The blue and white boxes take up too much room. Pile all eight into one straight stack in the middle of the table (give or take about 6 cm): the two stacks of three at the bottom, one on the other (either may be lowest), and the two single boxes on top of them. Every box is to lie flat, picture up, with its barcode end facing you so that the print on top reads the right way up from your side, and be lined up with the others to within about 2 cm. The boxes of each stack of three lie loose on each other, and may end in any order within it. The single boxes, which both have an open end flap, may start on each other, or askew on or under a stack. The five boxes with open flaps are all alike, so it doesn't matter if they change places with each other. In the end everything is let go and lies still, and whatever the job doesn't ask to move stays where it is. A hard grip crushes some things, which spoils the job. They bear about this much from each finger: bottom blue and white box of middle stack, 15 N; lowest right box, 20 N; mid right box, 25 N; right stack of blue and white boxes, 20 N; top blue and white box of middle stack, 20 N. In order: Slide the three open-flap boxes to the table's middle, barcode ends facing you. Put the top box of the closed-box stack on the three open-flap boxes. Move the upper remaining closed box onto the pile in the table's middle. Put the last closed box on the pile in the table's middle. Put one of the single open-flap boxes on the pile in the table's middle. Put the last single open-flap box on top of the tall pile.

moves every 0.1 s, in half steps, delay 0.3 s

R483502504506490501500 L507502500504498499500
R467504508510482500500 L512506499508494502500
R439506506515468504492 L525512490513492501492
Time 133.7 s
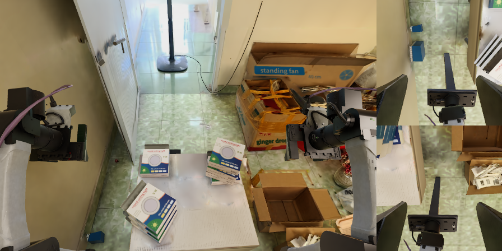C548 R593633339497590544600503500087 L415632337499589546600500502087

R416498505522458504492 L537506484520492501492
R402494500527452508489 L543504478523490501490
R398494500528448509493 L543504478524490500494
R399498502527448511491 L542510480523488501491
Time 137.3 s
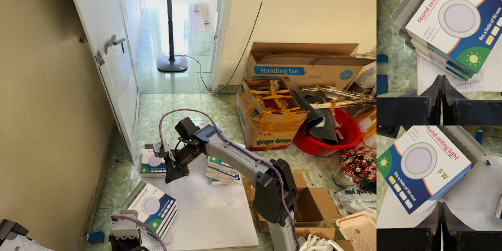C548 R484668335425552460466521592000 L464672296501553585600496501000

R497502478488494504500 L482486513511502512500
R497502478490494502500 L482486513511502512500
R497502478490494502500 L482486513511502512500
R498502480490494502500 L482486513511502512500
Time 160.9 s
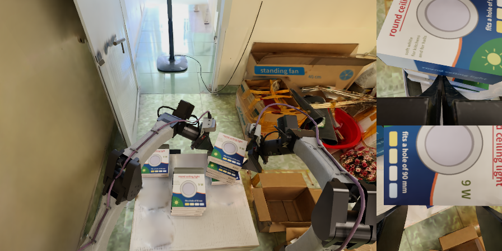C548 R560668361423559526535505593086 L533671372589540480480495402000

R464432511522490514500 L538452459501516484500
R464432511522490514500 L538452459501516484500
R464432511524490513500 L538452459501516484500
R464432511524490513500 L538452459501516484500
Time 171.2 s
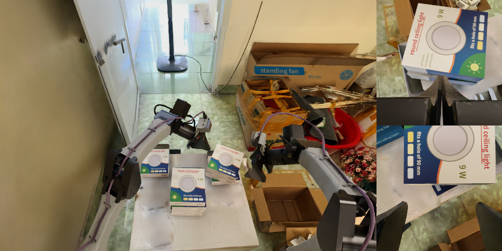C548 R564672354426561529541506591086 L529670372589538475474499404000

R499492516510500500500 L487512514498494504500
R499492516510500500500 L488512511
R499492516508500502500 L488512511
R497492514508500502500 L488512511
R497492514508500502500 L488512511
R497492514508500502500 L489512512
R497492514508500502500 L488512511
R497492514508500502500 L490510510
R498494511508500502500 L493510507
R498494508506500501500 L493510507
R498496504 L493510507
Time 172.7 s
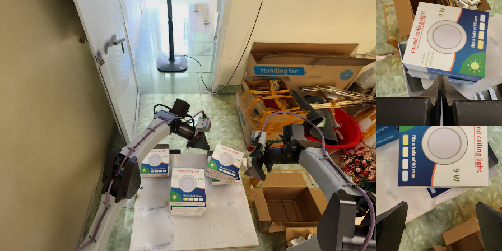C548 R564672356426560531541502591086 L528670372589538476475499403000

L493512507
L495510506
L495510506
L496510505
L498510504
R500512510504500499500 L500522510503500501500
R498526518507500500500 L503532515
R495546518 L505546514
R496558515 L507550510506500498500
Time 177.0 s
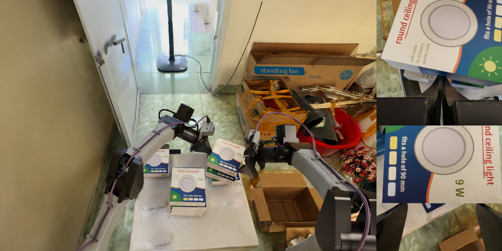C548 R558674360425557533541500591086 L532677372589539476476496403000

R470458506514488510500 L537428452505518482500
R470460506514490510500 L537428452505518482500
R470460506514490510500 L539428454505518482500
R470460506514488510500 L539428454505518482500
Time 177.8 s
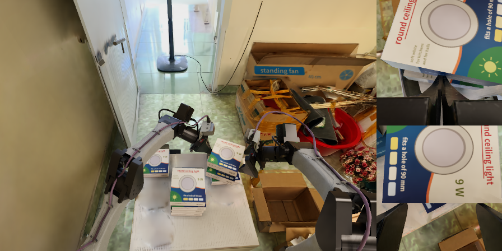C548 R558673360425557533541500591086 L532676372589539476476495403000

R476470504509486506500 L536430458507514483500
R481478501505484504500 L534426462511510485500
R483470500502482506500 L536420461513508486500
R486470500497480507500 L537412462514504488500
R488460504497480509500 L535398463513500491500
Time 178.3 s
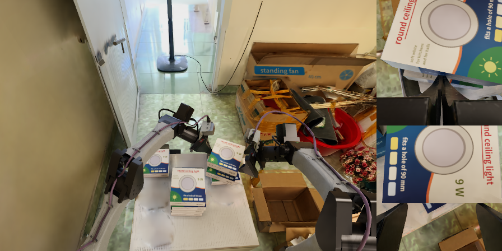C548 R558672360424557533540500592086 L532676372589540476476495403000

R490452502495480511500 L534388462513500494500
R489446498495480511500 L533376460513498494500
R485442496497478509500 L531370457513498494500
R466442487498476511500 L515372448510496498500
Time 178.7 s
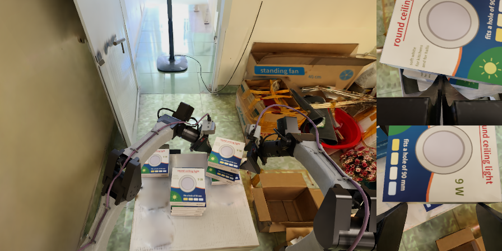C548 R558667361423557528535501594086 L532673371589542480480495402000

R454442479495474511500 L503376437509496499500
R442444469500474510500 L494380431512496496500
R435444462503476508500 L490390429514498493500
R436466457498480508500 L491404431515500490500
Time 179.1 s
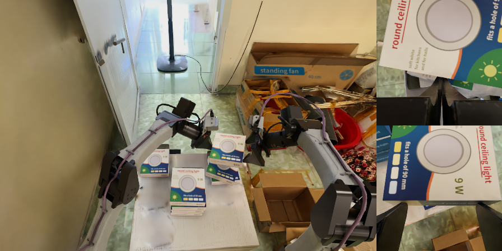C548 R558657362421556524529500596086 L531665370587547487487496401000

R439476454498482508500 L497412439517502486500
R439476462506484508500 L496416442517504483500
R440478466507486507500 L494420446518502480500
R436486467507486507500 L488428448518502480500
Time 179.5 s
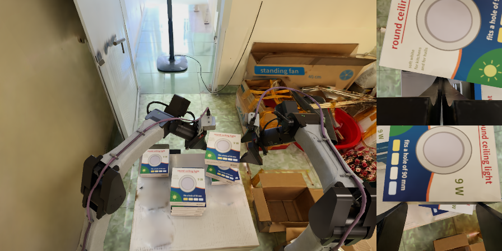C548 R552651358419556516521501598086 L524658364585553495496497400000

R433488471509486506500 L484430453520500479500
R432490472511488505500 L479430456520498479500
R429488471511488505500 L475432457521498481500
R425488469511490505500 L470434453521498481500
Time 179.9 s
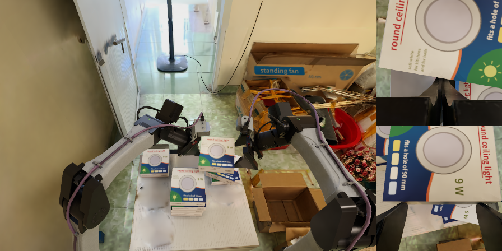C548 R545650352418556511515502599086 L516657356583556498500496400000

R422488469512490506500 L466436451521498481500
R441490482510492508500 L484438467521500481500
R442490487512494506500 L484444467519502482500
R439492486512494506500 L481452465516502484500
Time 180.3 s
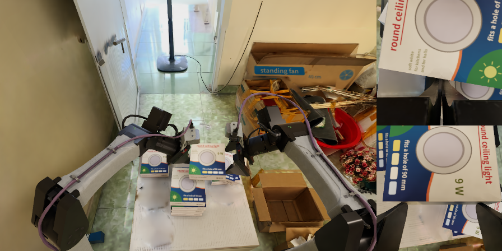C548 R535649345418556507509501600086 L507656348582558502506495400000

R433494481511492505500 L473460453513502486500
R434490482513492508500 L475456457514502485500
R439488486514492510500 L481456462516504484500
R444490490516492509500 L489460466516506484500
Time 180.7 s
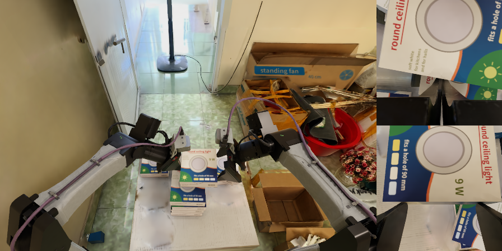C548 R527650340418557504506501600086 L499656341580559506511496401000

R451488495516494509500 L495460475517506483500
R458486502516494509500 L503460483517508483500
R467490506514496510500 L513462491518508480500
R472496509514496510500 L518466497518510480500
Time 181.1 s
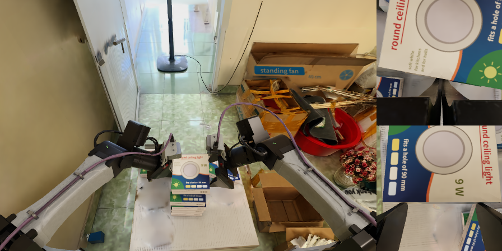C548 R521650335418557501502502600086 L492656335579561509515496401000

R474500508514494510500 L522468500520510479500
R475498510516494509500 L523466506522510480500
R477498509516494509500 L526462509526510477500
R477496509516494509500 L525460512526510477500
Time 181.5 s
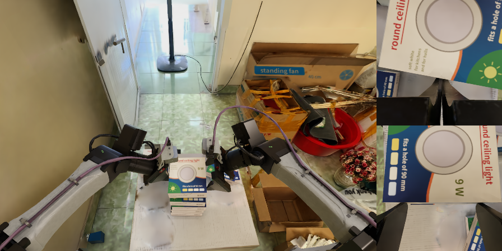C548 R519652333418557500501503600086 L490657333578561509516495401000

R478492510516494509500 L526454513526510477500
R479488512516496509500 L527450515526510477500
R479486512516496509500 L527448515526510477500
R479486512516496509500 L527448515526510477500
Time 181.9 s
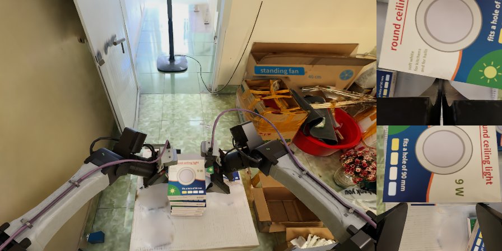C548 R518654332418557499501503600086 L489660332578562509516495401000

R479486512516496509500 L527448515526510477500
R481486511516496509500 L529448514526510477500
R481486511516496509500 L529448514526510477500
R481484511516496509500 L527448515526510477500
R479486512516496509500 L529448514526510477500
R479486512516496509500 L528448512526510477500
R481494515516496509500 L530456518526510477500
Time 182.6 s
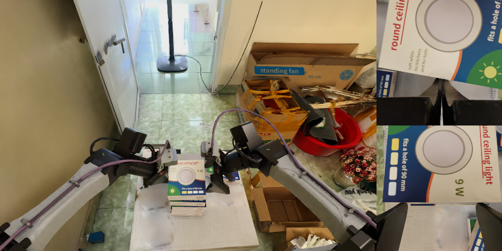C548 R518655332418557499501503600086 L489660332578562509516495401000

R482502520518496509500 L530464523526510477500
R484512526517496507500 L533474526524510478500
R486518529517496507500 L533480530522510480500
R485510527517496507500 L535476529522510480500
R488514528516496509500 L535480529522510480500
R487514526515496507500 L534482528521510481500
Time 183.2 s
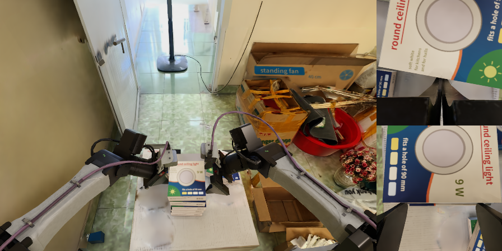C548 R518657332418557499501503600086 L489661332578562509516495401000

R487516526515496507500 L533482526521510481500
R485512525515494507500 L532480524521510481500
R486514522512494506500 L529480521519510482500
R485516520511494505500 L528482519517508483500
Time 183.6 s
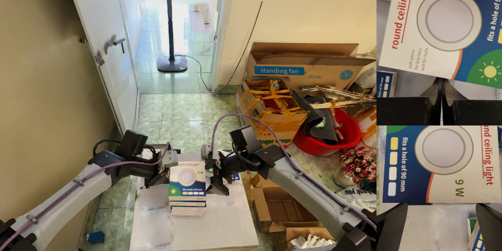C548 R519660333418557500502502600086 L490664333578561510516495401000

R485520517509494506500 L526488516516508484500
R487522516508494504500 L525488515516508484500
R487516516508496504500 L526484516516508484500
R487510516509496506500 L526480516516508484500
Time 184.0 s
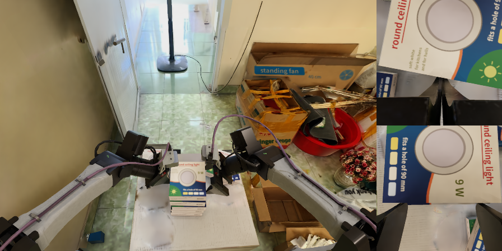C548 R519661333418557500501501600086 L490665334578561510516495401000

R487508516509496506500 L526478516516508484500
R487508516509496506500 L526478516516508484500
R486504515509496506500 L525478515516508484500
R484504516509496506500 L525478515516508484500
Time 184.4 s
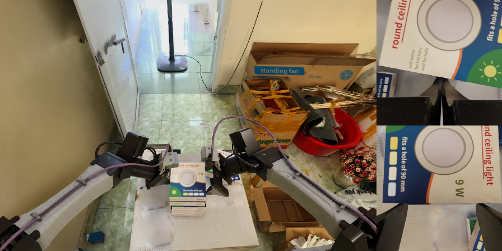C548 R519663333418557500501501600086 L490666334578561510516496401000

R487504516509496506500 L525478515516508484500
R487504516509496506500 L525478515516508484500
R489506515507496503500 L524480513514508485500
R492508513504498502500 L520482511514508488500
R498512508502498499500 L512488506512506492500
R505516504499500496500 L505494504508504494500
R518512502 L493494500508506497500
R530508498498500494500 L481496496506508498500
R547510504498502494500 L467494508508514497500
R563512510498506494500 L454494522507518495500
R577514527500512493500 L454496561505522494500
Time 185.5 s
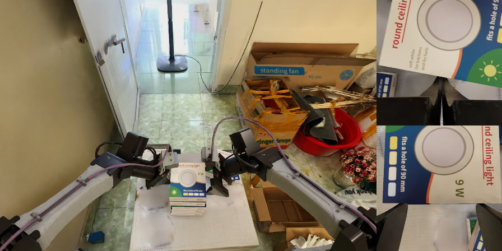C548 R519663333418557500501501600086 L490666334579561510515496401000

R583518535500516493500 L467502589504528492500
R586520540500518493500 L493510602504530492500
R587524542500518493500 L514514597502530492500
R587530542498518494500 L547510579502526492500
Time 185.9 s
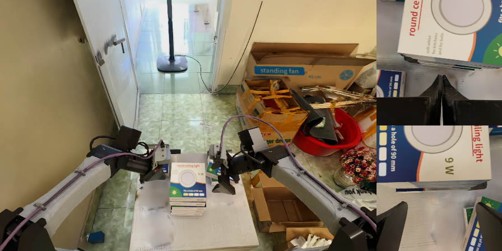C548 R527663337418557503505502600086 L485665340581559505508497400000

R586534543495518493500 L568508567499524491500
R580536542494518492500 L587510549497520492500
R577534541494518492500 L602512539495520493500
R575530541498516494500 L604516530494516495500
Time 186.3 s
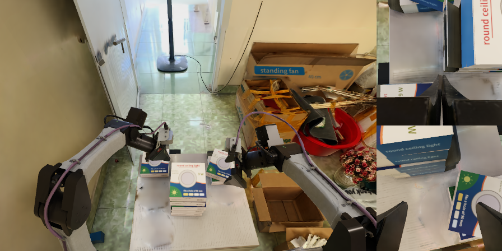C548 R539664344418556514517500599086 L489668360583555496496499400000

R574528544498516494500 L602520531492510496500
R573534542498516494500 L598526532492506498500
R570540544498516494500 L599532534493504497500
R559550537499514496500 L579544530496502498500
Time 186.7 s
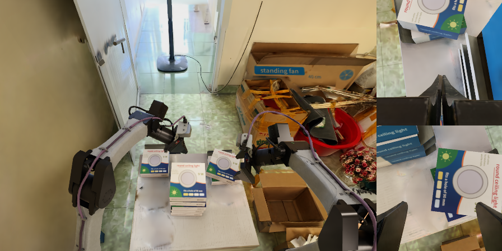C548 R550668351421557522527500596086 L507669368585552487484502401000

R550556533501510494500 L559554525496502498500
R534556520499506496500 L527552518496500501500
R522562504495504496500 L511542519
R517552496494502495500 L500524514
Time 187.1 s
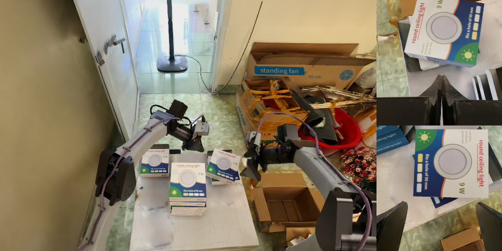C548 R559673357423557528535502594086 L524674372585550482479499402000

R517540496495502496500 L499514513
R516530499497502495500 L497516509
R516530499497502495500 L496516508
R517530496494502495500 L496514508
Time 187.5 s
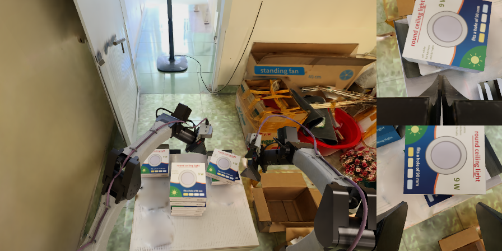C548 R561677358423557529536502593086 L526679373585550481479498402000

R517530496494502495500 L495514506
R517530496494502495500 L495516506
R515530494494502495500 L495514506
R515530494494502495500 L495514506
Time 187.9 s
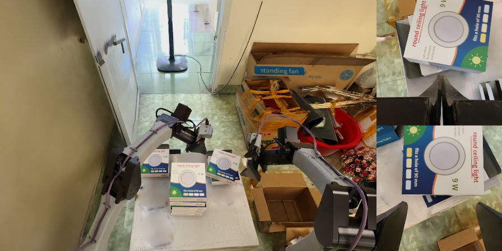C548 R561677358423557529536501593086 L526679373585550481479499402000

R517530496494502495500 L495514506
R517530496494502495500 L495514506
R517530496494502495500 L495514506
R515530494494502495500 L495514506
R515530494494502495500 L495514506
R515528494494502495500 L496510505
R514526495495502496500 L498508504
R514524495495502496500 L499508503
R514524495495502496500 L498508501
R511524495495502496500 L498508501
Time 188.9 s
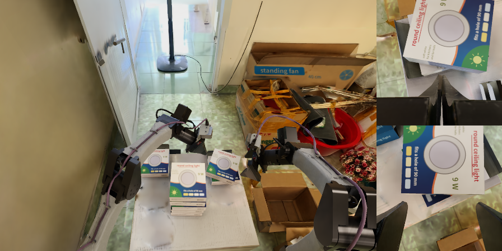C548 R561678358423557529536501593086 L527680373585549481479499402000

R511522495495502496500 L497506502
R511522495495502496500 L498504504
R511522495495502496500 L498504504
R511522495495502496500 L498504504
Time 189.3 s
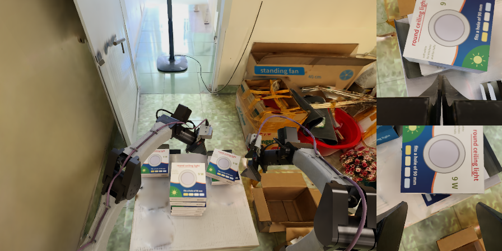C548 R561678358423557529536501593086 L527680373585549481479499402000

R511522495495502496500 L498504504
R512520496495502496500 L498504504
R509514499 L498504501
R507508500 L497504502
R504504499 L498504501
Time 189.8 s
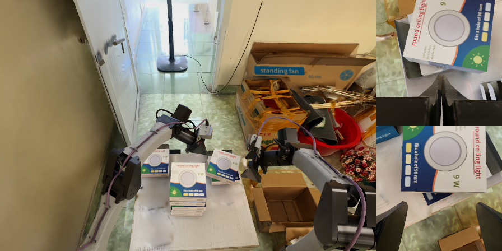C548 R562679358423557528536502593086 L527680373585549481479499402000

R504504499 L498504501
R504522509502502496500 L503516505
R503542518507502495500 L507530507503500498500
R501556516504502495500 L509542506
R499558516 L508552504500498500500
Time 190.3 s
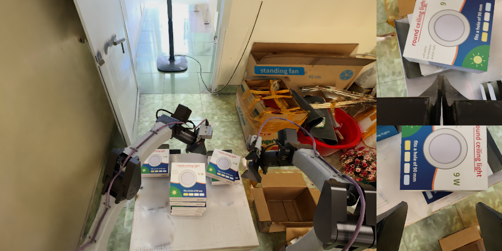C548 R562680358423558528536502593086 L527680373585549481479499402000

R497542514502504496500 L508542504
R498530511 L509534503
R495522511499504496500 L510532500501500502500
R493520507 L512528499
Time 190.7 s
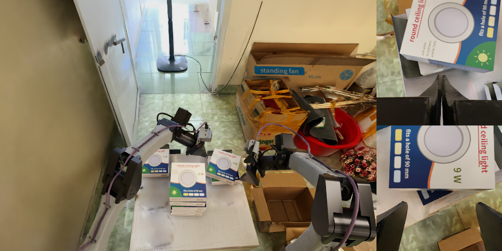C548 R562689359424558529536502593086 L527686373585549482480499402000

R490516507 L512524496
R490512502 L511520495
R491508504 L511518495
R491506504 L509516496
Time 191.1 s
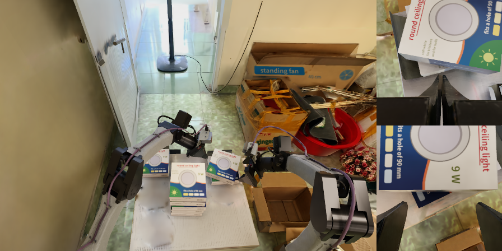C548 R562692359424558530537501593086 L528689374585549482480499402000

R491506504 L510514498
R491506504 L509514496
R488506504496502498500 L511514495
R488504504 L511514495498500504500
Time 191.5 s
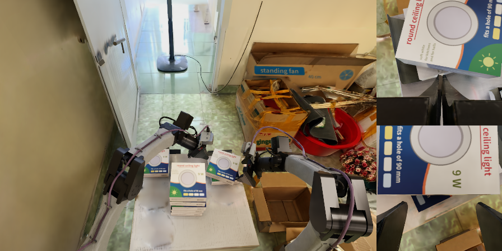C548 R561692360424558530537501593086 L529689373586548481479499402000

R482498505498498501500 L518510487498502501500
R478492508502496503500 L524504481497506499500
R475484510505494507500 L531496474498508497500
R469476512506494508500 L536490468497512492500
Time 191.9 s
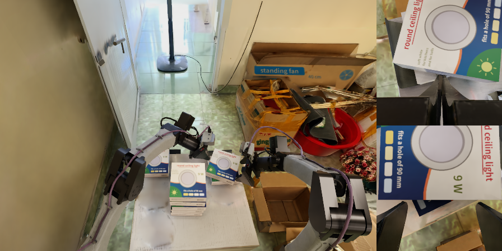C548 R559693360424558529537501593086 L531690372586548481479499402000

R466454511508492512500 L537468465499512491500
R463434513511490512500 L541446462498514490500
R463414513511490512500 L539424461499514488500
R463394513514490513500 L539404461501514487500
R463390513516490513500 L539406461503514486500
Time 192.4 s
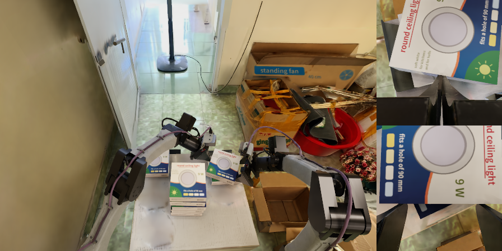C548 R558693360424558529536502593086 L531690371585548480478498402000

R461390515521490512500 L539408461503516486500
R461402515519490514500 L538420459503516486500
R460414513519490514500 L536430458501516487500
R459424511517488515500 L534448454499516488500
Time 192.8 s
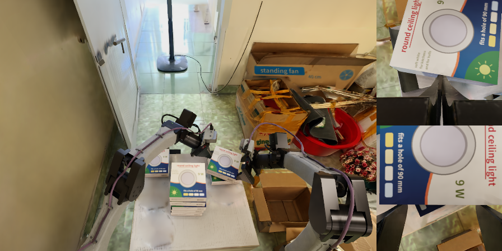C548 R559689361424559529537502593086 L532684372586548481478499402000

R458426510517488515500 L534450454499516488500
R461426510517488515500 L535450456499516488500
R459426511517488515500 L535450456499516488500
R459426511517488515500 L535450456501516487500
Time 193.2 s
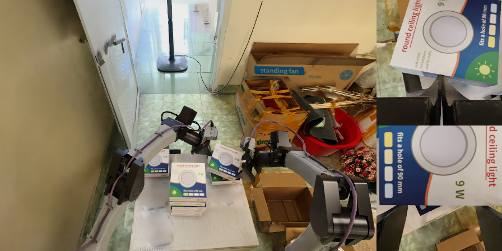C548 R559687361425559529537501593086 L532681372586547481478500402000

R461426510517488515500 L535454456499514488500
R461426510517488515500 L535456456499514488500
R459426511517488515500 L535456456499514488500
R459426511517488515500 L535456456499514488500
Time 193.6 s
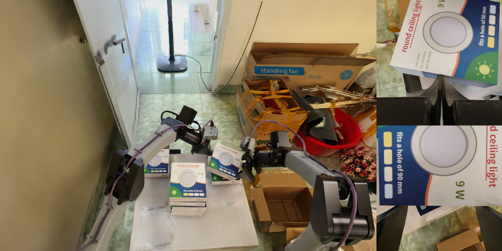C548 R559687361425559529537501593086 L532680372586547481478500402000

R460426513517488515500 L534456457501514487500
R459426511517488515500 L535456456501516487500
R460424513517488515500 L535456456502516489500
R460424513517488515500 L534454457502514489500
R460424513517488515500 L535454459502514489500
R460426513519488514500 L535454459502514489500
R460426513519488514500 L534454457502514489500
R461444515519488514500 L536472461504514488500
